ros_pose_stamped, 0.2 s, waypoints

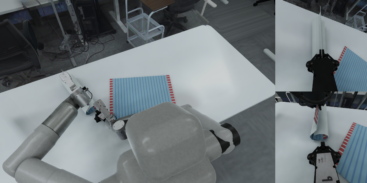R 463 128 33, 83 30 -47, 35 -94 0, 0. L 584 181 112, 68 5 -73, 26 -95 18, 3. Camera -72 118 990, 50 -23 -84, -42 -91 0
right_pose: {position: {x: 0.4629, y: 0.1278, z: 0.0327}, orientation: {x: -0.845, y: -0.150, z: -0.505, w: 0.090}}
right_gripper: {position: 0.0000}
left_pose: {position: {x: 0.5838, y: 0.1811, z: 0.1120}, orientation: {x: 0.918, y: 0.157, z: 0.363, w: 0.035}}
left_gripper: {position: 0.0033}

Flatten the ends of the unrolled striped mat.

right_pose: {position: {x: 0.4816, y: 0.1396, z: 0.0265}, orientation: {x: -0.844, y: -0.149, z: -0.507, w: 0.090}}
right_gripper: {position: 0.0002}
left_gripper: {position: 0.0000}
